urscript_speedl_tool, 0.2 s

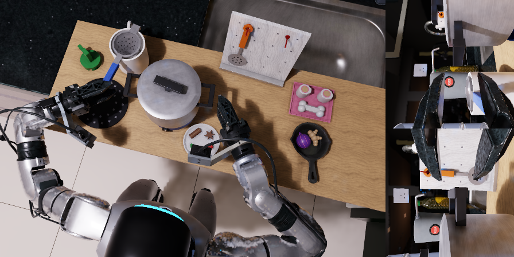R 63 707 238, -36 11 93, 3 99 -10, 37. L -188 709 276, 93 1 37, 0 100 -1, 37. Camera 848, 0 97 25, 100 0 0

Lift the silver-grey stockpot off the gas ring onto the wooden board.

speedl(in_tool([0.005, -0.001, 0.005, 0.00, 0.02, 0.00]), a=5) # right
rq_move(136) # right
speedl(in_tool([0.000, 0.000, 0.000, 0.00, 0.00, 0.00]), a=5) # left
rq_move(133) # left
